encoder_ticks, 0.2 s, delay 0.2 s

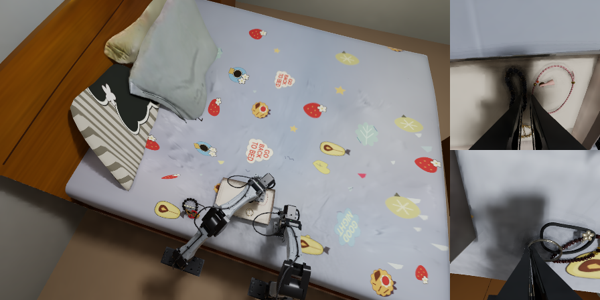R joints 4 97 59 -50 1 -6, 290 -209 40, 3 -1 -100, 19 -98 2, 4. L joints -32 139 125 -70 -1 -34, 422 -30 51, 9 -3 -99, 3 -100 4, 15. Camera 42 16 1375, 41 13 -90, 31 -95 0
2099,3153,2722,1475,2060,1979,4,1682,3634,3465,1254,2032,1665,15

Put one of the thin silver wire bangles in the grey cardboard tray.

2096,3154,2718,1477,2049,1976,0,1684,3643,3575,1168,2034,1708,14
